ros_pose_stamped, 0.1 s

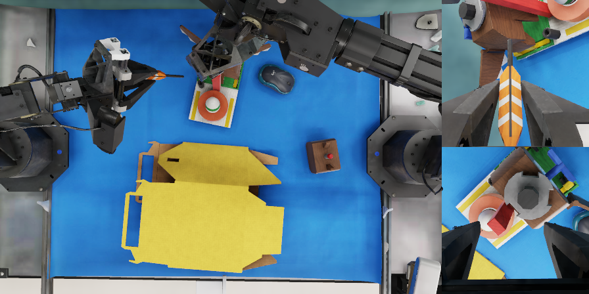R 184 -7 199, 5 19 -98, 60 -79 -12, 54. L 147 138 186, 35 -70 -63, -62 33 -71, 17. Camera 3 -3 722, 2 0 -100, 2 -100 0
right_pose: {position: {x: 0.1840, y: -0.0066, z: 0.1988}, orientation: {x: -0.944, y: -0.313, z: -0.055, w: 0.083}}
right_gripper: {position: 0.0535}
left_pose: {position: {x: 0.1474, y: 0.1381, z: 0.1865}, orientation: {x: -0.386, y: 0.815, z: -0.432, w: 0.009}}
left_gripper: {position: 0.0169}

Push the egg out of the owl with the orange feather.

right_pose: {position: {x: 0.1890, y: -0.0107, z: 0.1984}, orientation: {x: -0.911, y: -0.391, z: -0.049, w: 0.122}}
right_gripper: {position: 0.0581}
left_pose: {position: {x: 0.1400, y: 0.1216, z: 0.1821}, orientation: {x: -0.324, y: 0.857, z: -0.401, w: 0.033}}
left_gripper: {position: 0.0000}
